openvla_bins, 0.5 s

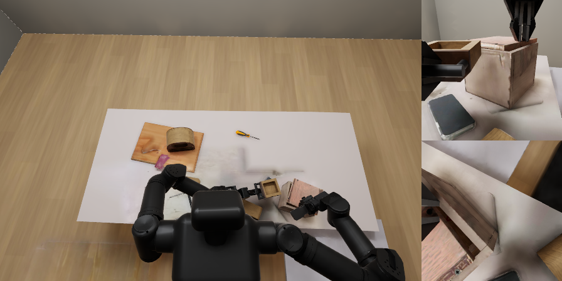R 498 361 1159, 2 41 91, -46 -81 37, 13. L 266 290 1217, 93 -5 38, -31 45 84, 14. Camera 1375, -2 -40 -92

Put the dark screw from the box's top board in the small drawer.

127 128 129 129 128 128 0 128 128 128 128 128 128 0
